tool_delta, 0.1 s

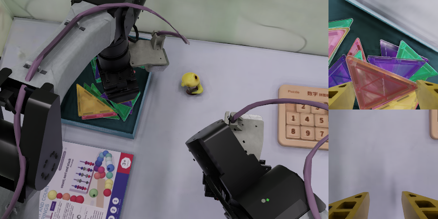R 113 680 151, 5 91 41, 99 -1 -11, 33. L -92 763 354, -1 100 -2, 29 -1 -96, 62. Camera 817, 0 94 35, 100 0 0

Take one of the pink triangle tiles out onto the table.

R500500500500500500501 L499501481501501500499
